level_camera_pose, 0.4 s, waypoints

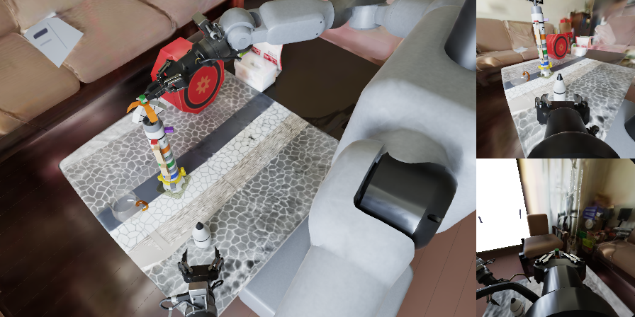R -234 552 580, -79 35 -50, -53 1 85, 13. L -107 901 311, -10 49 87, 99 1 11, 80. Camera 992, 0 82 58, 100 0 0
R441638395421535450447501585013 L473725328490549587599501511080

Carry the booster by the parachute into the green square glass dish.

R441638395420533450447500585000
